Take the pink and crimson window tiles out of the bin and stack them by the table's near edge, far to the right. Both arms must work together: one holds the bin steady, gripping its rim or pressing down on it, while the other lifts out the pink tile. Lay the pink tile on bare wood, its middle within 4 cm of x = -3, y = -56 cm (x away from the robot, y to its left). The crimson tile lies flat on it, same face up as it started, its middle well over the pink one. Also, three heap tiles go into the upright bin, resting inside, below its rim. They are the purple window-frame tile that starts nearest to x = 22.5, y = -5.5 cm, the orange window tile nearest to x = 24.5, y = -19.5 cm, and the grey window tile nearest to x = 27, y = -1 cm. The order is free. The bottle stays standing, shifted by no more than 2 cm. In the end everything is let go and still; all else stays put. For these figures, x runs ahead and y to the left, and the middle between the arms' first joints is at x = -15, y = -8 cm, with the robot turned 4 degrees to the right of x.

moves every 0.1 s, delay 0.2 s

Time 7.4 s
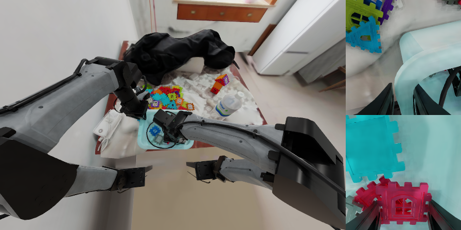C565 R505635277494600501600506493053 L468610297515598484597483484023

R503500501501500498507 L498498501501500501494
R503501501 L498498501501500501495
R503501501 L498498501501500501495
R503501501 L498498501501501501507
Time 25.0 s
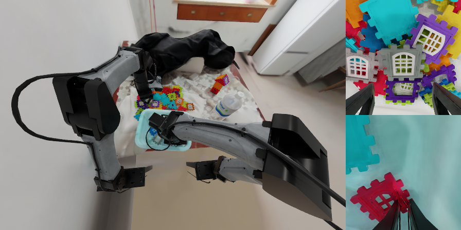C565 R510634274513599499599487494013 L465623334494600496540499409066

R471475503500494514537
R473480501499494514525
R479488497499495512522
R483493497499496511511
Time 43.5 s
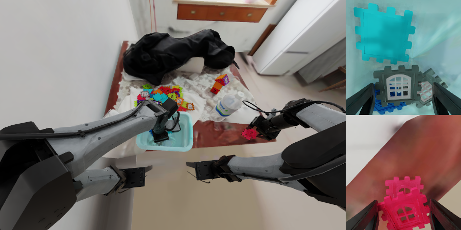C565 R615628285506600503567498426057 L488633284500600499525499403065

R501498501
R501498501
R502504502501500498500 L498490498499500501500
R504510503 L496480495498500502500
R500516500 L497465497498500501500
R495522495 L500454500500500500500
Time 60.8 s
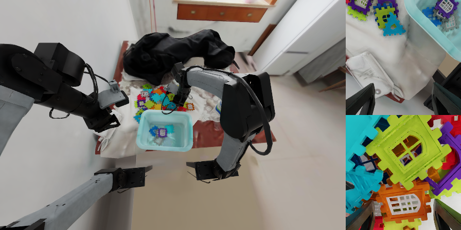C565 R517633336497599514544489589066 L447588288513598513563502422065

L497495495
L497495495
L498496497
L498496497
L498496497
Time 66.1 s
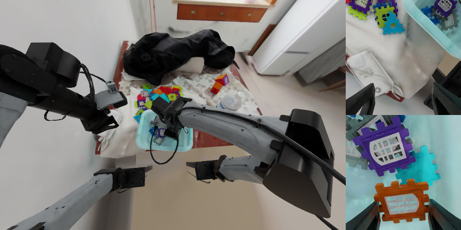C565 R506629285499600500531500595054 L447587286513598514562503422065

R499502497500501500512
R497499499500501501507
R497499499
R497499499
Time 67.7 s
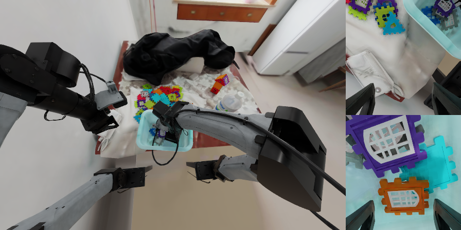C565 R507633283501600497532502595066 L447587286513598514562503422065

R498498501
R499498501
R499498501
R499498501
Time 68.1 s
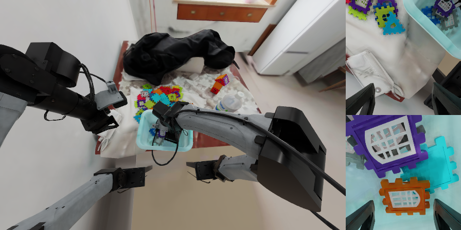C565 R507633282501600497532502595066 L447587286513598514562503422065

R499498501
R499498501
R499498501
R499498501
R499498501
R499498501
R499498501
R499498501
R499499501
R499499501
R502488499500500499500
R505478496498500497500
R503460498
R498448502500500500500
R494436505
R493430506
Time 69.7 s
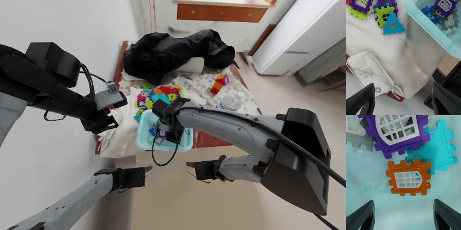C565 R509626280506600494532504595066 L447587286513598514562503422065

R497427507504504505500
R503426508506507507500
R523437506510514511500
R539448505512520514500
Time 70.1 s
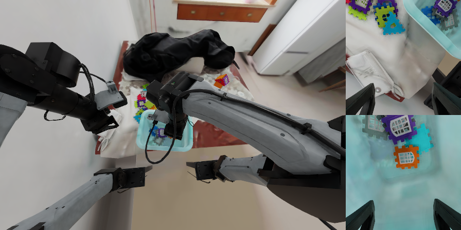C565 R509603281505600494533504594066 L447587286513598514562503422065

R557459500513525514500
R564468495512525512500
R555482493508521508500
R541490495506516505500
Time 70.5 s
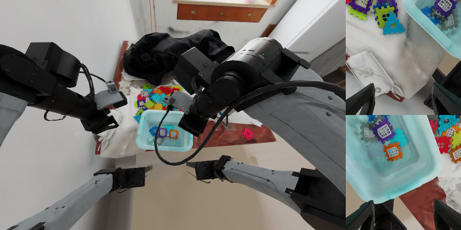C565 R521583282488599511552497585066 L447587286513598514562503422065

R522500497501508501500
R511505498498503499500
R505508498496500498500
R504508498496500498500
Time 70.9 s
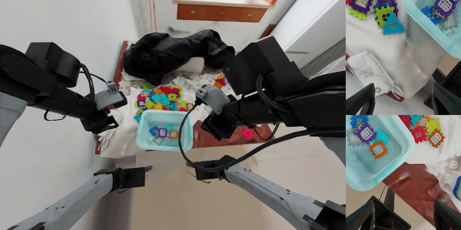C565 R533577281482595524567493574066 L447587286513598514562503422065

R504508498496500498500
R504507498497499497500
R504507499497499497500
R504507499497499497500
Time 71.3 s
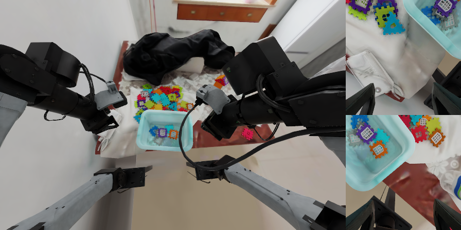C565 R533577281482595524567494574066 L447587286513598514562503422065

R504507499497499497500
R504507499497500497500
R504507499497500497500
R504506499497500497500
R504506499497500498500
R503506499497500498500
R503506500498500498500
R502505499498499498500
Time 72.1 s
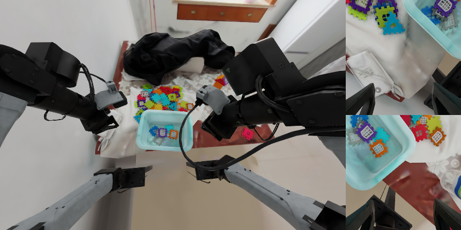C565 R534578281482596523567494574066 L447587286513598514562503422065

R502505499498499498500
R502504500
R502504500
R502505500
R502504500
R502505500
R502505500
R502504500
R502504500
R502504500
R502504500
R502504500
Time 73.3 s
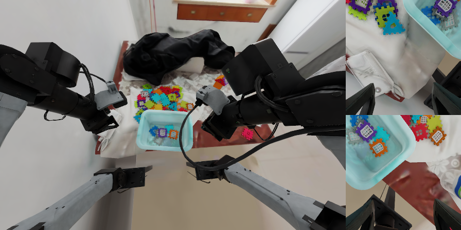C565 R534578281483596523567494574066 L447587286513598514562503422065

R502504500
R502504500
R501503500
hold
hold
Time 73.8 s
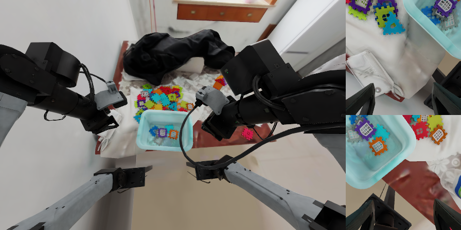C565 R534579281483596522566495575066 L447587286513598514562503422065

hold
hold
hold
hold
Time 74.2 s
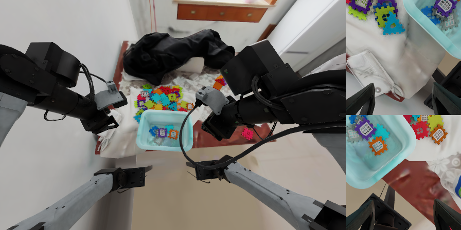C565 R534579281484596522566495575066 L447587286513598514562503422065

done
